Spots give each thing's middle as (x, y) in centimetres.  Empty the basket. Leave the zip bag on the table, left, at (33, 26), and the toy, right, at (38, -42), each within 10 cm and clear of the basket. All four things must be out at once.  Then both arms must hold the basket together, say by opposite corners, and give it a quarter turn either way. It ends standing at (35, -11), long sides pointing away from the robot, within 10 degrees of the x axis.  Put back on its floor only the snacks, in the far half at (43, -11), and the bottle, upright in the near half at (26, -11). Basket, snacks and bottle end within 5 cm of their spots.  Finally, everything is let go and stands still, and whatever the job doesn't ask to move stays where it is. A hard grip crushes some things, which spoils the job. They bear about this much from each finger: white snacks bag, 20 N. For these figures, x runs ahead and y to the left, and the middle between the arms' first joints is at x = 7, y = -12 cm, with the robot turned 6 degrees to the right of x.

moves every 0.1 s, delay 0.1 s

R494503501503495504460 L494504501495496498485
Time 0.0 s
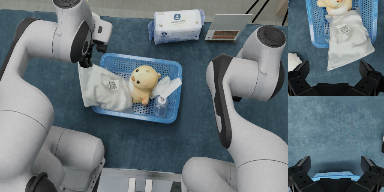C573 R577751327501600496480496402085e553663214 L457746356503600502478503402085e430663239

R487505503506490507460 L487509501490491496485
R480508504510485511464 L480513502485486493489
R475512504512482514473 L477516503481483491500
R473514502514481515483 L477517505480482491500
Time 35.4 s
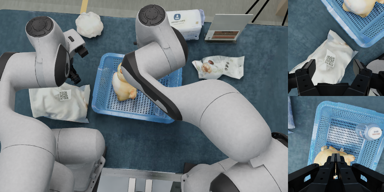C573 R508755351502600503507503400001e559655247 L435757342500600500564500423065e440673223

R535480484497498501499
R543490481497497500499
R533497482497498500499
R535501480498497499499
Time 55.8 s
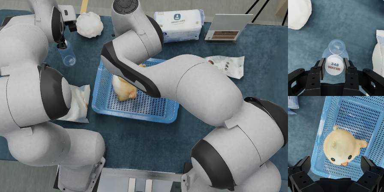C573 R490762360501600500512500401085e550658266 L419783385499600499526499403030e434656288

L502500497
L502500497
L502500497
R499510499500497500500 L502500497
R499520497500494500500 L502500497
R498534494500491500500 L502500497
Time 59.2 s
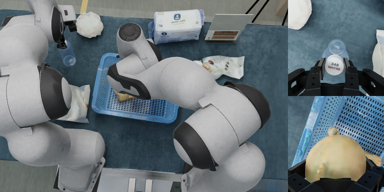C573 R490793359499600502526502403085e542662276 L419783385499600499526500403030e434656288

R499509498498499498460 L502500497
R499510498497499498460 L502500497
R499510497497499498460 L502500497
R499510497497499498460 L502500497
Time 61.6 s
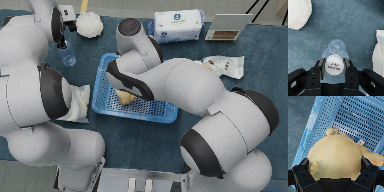C573 R490785357500600500526500404074e545660272 L419783385499600499526500403030e434656288

R498500503 L502500497
R499502502 L502500497
R499503501 L502500497
R499504501 L502500497
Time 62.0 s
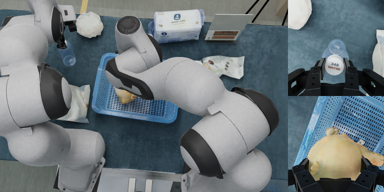C573 R490784357500600500527500404074e545660272 L419783385499600499526500403030e434656288

R499502501 L502500497
L502500497
L502500497
L502500497
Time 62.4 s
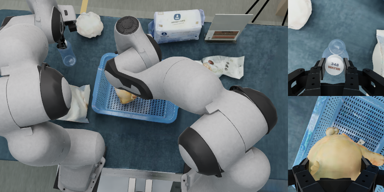C573 R490785358501600499527499404074e544661273 L419783385499600499526500403030e434656288

L502500497
L502500497
L502500497
R503488499 L502500497
R505476498 L502500497
R509455496 L502500497
R513436495 L502500497
R525427492 L502500497
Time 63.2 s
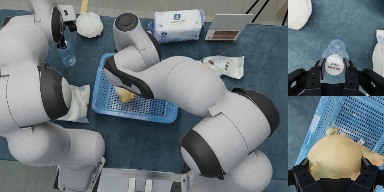C573 R490779358501600499528499404074e546660270 L419783385499600499526500403030e434656288

R536425489 L502500497
R546444486502499501490 L502500497
R551463484503497501490 L502500497
R554479481503496501490 L503500497
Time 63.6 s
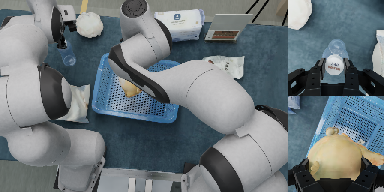C573 R498759357502600501527500404074e555656260 L419783385499600499526500403030e434656288

R541493481502496500490 L503500497
R541499480502496500490 L502500497
R543502480502495501490 L502500497
R549503480502494501490 L503500497
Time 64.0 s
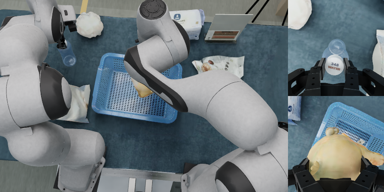C573 R510755354503600503528502404074e562655252 L419783385499600499526500403030e434656288

R540502483502495502490 L503500497
R541502483503495502490 L502500497
R542502483504495502490 L502500497
R546503483505495502490 L503500497
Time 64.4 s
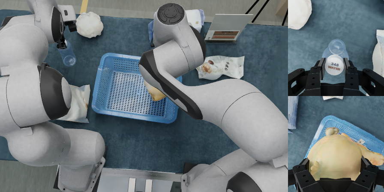C573 R522755351503600504531502405074e568656245 L419783385499600499526500403030e434656288

R536503485504496502490 L503500497
R537503485505495503490 L503500497
R538504485505494503490 L503500497
R544504484506494503490e515510459 L503500497
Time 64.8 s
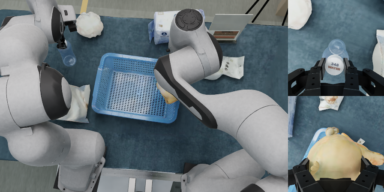C573 R534755348504600505534504406074e572657238 L419783385499600499526500403030e434656288

R535504486505495503490e511509465 L503500497
R536504486505495502490 L503500497
R537504486506495502490 L503500497
R542505485506494502490 L503500497
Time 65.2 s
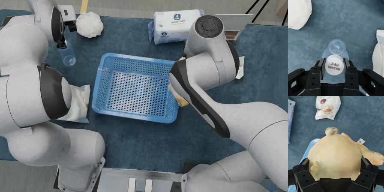C573 R546755345504600507536506407073e575659230 L419783385499600499526500403030e434656288

R533506487505495502490 L502500497
R534505486505495503490 L503500497
R535505486506495502490 L503500497
R541506486506494502490 L502500497
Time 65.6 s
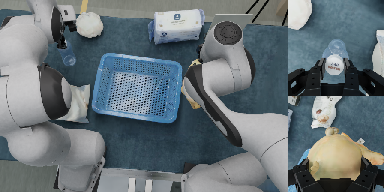C573 R556755343504599509538507408073e577661224 L419783385499600499526500403030e434656288

R532506488505495502490 L503500497
R532507487506495502490 L503500497
R533508487506494502490 L503500497
R538510487506493502490 L503500497
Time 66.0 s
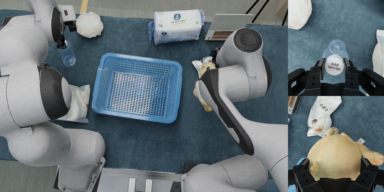C573 R569756340504599512541509409073e579664217 L419783385499600499526500403030e434656288

R529509489506494502490 L503500497
R528514489506494502490 L503500497
R528520489507494502490 L503500497
R532525488507493501490 L502500497
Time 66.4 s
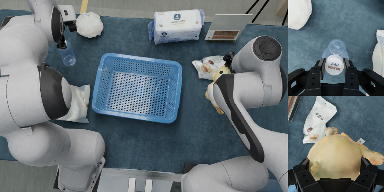C573 R581757337504599515544512411073e580667212 L419783385499600499526500403030e434656288

R523522490506494502490 L502500497
R514529492506494502490 L503500497
R507537495506494501490 L503500497
R505546496506493501490 L503500497
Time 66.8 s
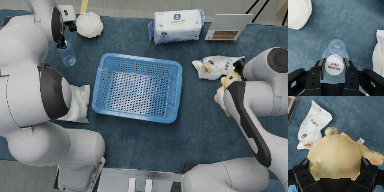C573 R590764335503598518547515413073e579668210 L419783385499600499526500403030e434656288

R502539496505495501490 L503500497
R500542497504495501490 L503500497
R498541499504495500490 L503500497
R498542499504495500490 L503500497
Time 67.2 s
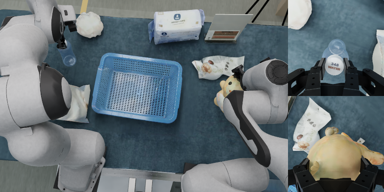C573 R591774334502598522550518415073e579666214 L419783385499600499526500403030e434656288

R497534498503496500490 L503500497
R498530498502496500490 L503500497
R498526499503497500490e501491525 L503500497
R498524499503497500490e502493524 L503500497
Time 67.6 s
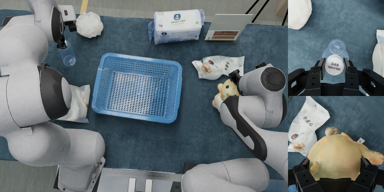C573 R591783334502597523552519417073e579662221 L419783385499600499526500403030e434656288

R496521499502498501490 L503500497
R493518500502498502490 L503500497
R491516501502498502490 L503500497
R491515500502498501490 L503500497
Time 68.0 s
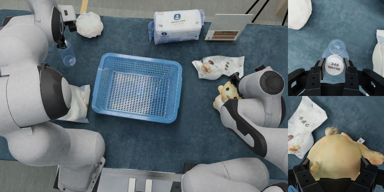C573 R593787334502597523553519417073e579661226 L419783385499600499526500403030e434656288

R492516500 L503500497
R491518498 L503500497
R491520497 L503500497
R490519495 L503500497
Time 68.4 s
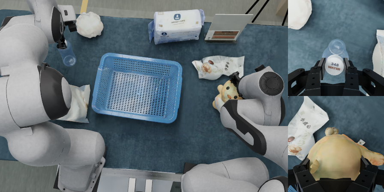C573 R593788335503597525553520418072e580660229 L419783385499600499526500403030e434656288

R489518494e503497516 L503500497
R487518492 L503500497
R487518491 L503500497
R487517490 L503500497
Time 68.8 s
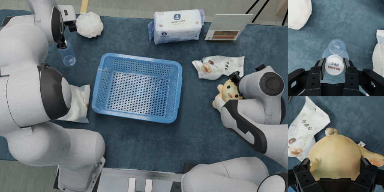C573 R594789336503596527554521418072e580660230 L419783385499600499526500403030e434656288

R487517490498500502490 L503500497
R486517490498500502490 L503500497
R486517490498500502490 L503500497
R490510492498500503490 L502500498
R493503495498500503490 L502499499
R493503495498500502514 L502499499501501499530
R492503495498500502513 L502499499501501499530
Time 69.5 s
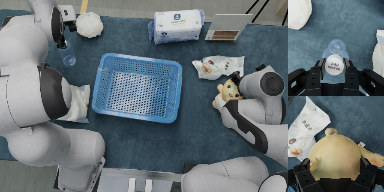C573 R594789336503596527554521419072e580660230 L419783385499600499526500403030e434656288

R492503495498500502513 L502499499501501499530
R492503495499500502507 L502499498501501499522
R492502497 L502498498500501499513
R492502497 L501498498500500499505
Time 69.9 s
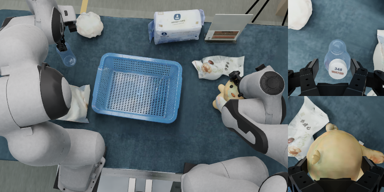C573 R594789336503597525554520418085e581660230 L419783385499600500525500403058e434656288

R492502497 L501498498
R493501497 L501497498
R494501497 L502497498
R496500498 L502497498
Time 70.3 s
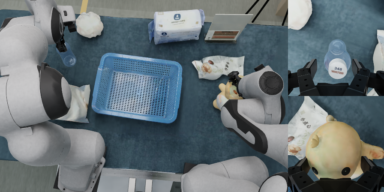C573 R593789335502597525555520419085e581660230 L419783385500600500525500403060e434656288

R497500499 L502498498
L501498498
L500499498
R501491498 L500487498
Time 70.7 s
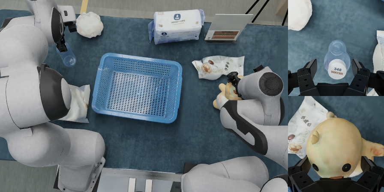C573 R592789335501597525554521418085e581661229 L420783385500600501525500403060e434655287

R501483496 L500475499
R501476495 L507463499499501502500
R502471496 L514455500498502503500
R503472496 L516457501498503505500
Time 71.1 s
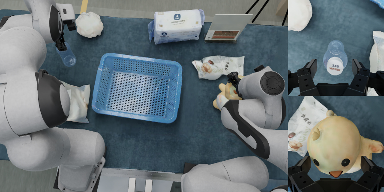C573 R591786334500597524554520418085e582663223 L421777384501600500524500403060e434655283

R504470497 L525470501497504509500
R505469498e502518464 L532485501496505512500
R506467498e502519466 L539496501495506513500
R506472500 L531501502495504512500
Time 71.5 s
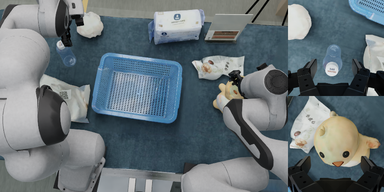C573 R591779333499597525554521418085e583667213 L430768383497600499518500402060e435654276

R504467501 L530502503495504512500
R501463501 L530502504495504513500
R500458501 L535503506495505514500
R501464502 L528503508496504512500
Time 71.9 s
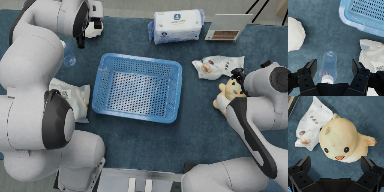C573 R590771332499597525554521418085e584672205 L442769381489599496512497401060e437654277

R493473502499497499500 L531503509496504513500
R484482501496492501500 L532503509495504513500
R476487500495488502500 L537503509495505514500
R481489502495489501500 L530503510496504513500
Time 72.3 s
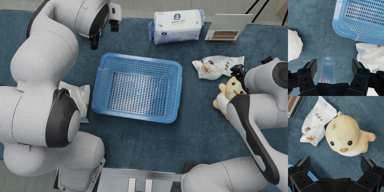C573 R586764331497597524556521420085e586676201 L454769380480598493506494400060e440655280

R479492502495488501470 L532504511497504513500
R476494501495486501470e516498513 L534504511496505513500
R471495500494484501474e517497516 L539504511496506514500
R477495501496487501483 L532503512497504512500
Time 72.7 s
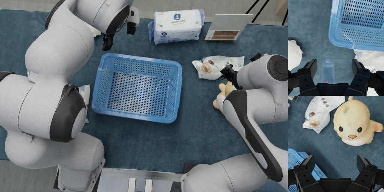C573 R577763331490598518564520425067e591677203 L465769379471595490500490401060e444655286

R476496502496487501493 L535505513497505513500
R475496502495486502500 L536507513497505514500
R470497501494484503500 L540509512496506516500
R479497503496487501500 L532509513498504513500
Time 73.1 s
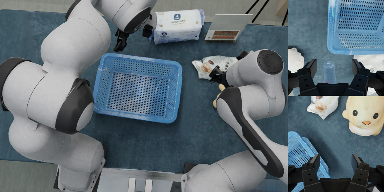C573 R567763329485598511572519433055e596677207 L476770378461591489494485401060e448657292

R477498504495486501500 L522521513497506514500
R473500504494484502500 L511532513497507515500
R472500504493484502500 L505536512497507516500
R468504504492482503500 L500538511497506514500
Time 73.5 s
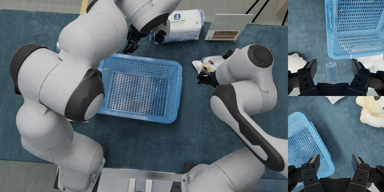C573 R556762328479598504579520442055e601676212 L483775378450586489488480403060e453660301

R466507504492480503500 L496536510498505513500
R475508506493483502500 L495527511499503510500
R478517505493482502500 L497516512501501507500
R481525503492480502500 L499506513502500505500
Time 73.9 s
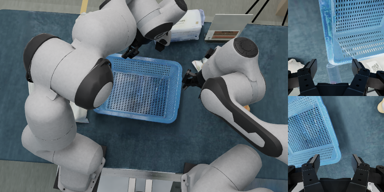C573 R544764326473596493587521455055e604673223 L482785377442581488484474405060e457664308

R489522505494484501500 L501501513503500504500
R494526506495485501500 L500499513503500504500
R498527508497486501500 L500500512503500504500
R500528509497487502500 L500500511503500504500
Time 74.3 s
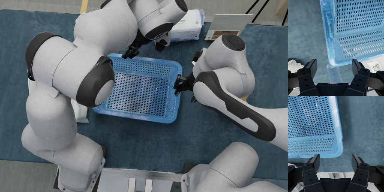C573 R538771323472594481592521468055e604670234 L482786378441580488484474405060e458665309

R500527510498489501500 L501502509502500503500
R502521512500492500500 L502503506
R503518513501493500500 L501503503
R503515514502494500500 L500502501
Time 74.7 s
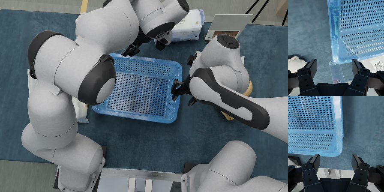C573 R536778321471592473594523476055e603668241 L482786380439579490485476404060e459666311

R503514513502494500500
R504514513502495499500
R504514513502495499500 L499498500
R504514513502495499500 L499498500
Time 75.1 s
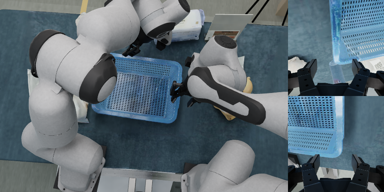C573 R536780320470591470595524480055e602667245 L482787380439578490485476404060e459666312

R504513514502495499500 L499498499
R505510514503496499500 L499499499
R505508515503497499500 L499499499
R506506515504498499500 L499499499
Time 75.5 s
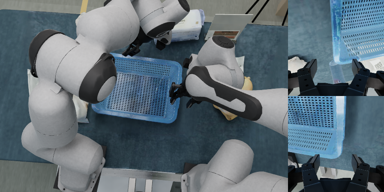C573 R535783320471590468595525483055e600666248 L482787381439579489485476404060e459666312

R506505515504499499500 L499499499
R505504515504499498500 L499499499
R505504514504499498500 L499499499
R505504512503499498500 L499499499
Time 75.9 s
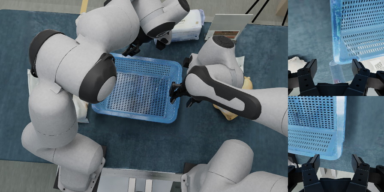C573 R535783321471590469595525484055e600665249 L482787381439579489485476404060e459666312

R504503508 L499499498
R503502504 L499499498
L499499498
L499500498
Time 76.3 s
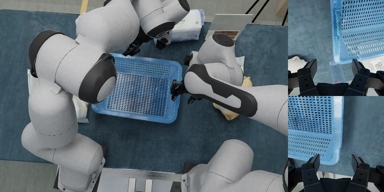C573 R537785324472591470596524485055e597664250 L482786381439579490485476404060e459666312

R498499499 L499500498
R498498499
R498498499
R498499499
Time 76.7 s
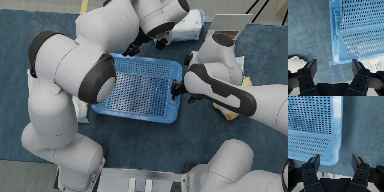C573 R537785324473592470596524485055e596664250 L482786380439578490485476404060e459666311

R498499499
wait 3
R497506497 L497507499
R496514494 L492514497
R494523491 L487522496
R493531488 L484528496501499499500
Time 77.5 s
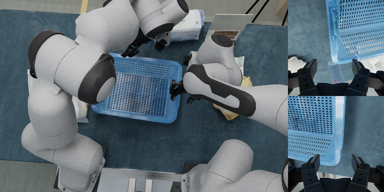C573 R536785324472592471596524485055e596663251 L481787379439578489485475404060e458666311

R494535488 L482531497
R495537488 L481532498
R497535489 L483531499503498500500
R499532490 L485530500503498500500
